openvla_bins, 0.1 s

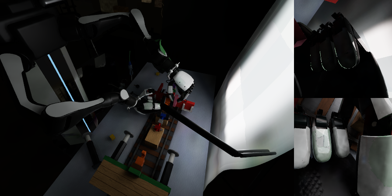R 75 53 759, 84 47 -26, -15 -26 -95, 14, tips 39 88 66, 40 49 70, 23 74 8, 39 72 -5, 53 72 -17. L 151 11 719, -27 95 16, 90 31 -30, 12, tips 29 -93 71, 31 -53 71, 20 -74 9, 32 -73 -5, 47 -73 -20. Camera 679, 0 -68 -73

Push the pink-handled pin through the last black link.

129 128 126 128 130 128 107 128 132 129 128 124 129 128 128 128 128 128 128 128 128 128 128 128 128 128 128 128 0 128 128 128 128 128 128 128 128 128 128 128 128 128 128 128
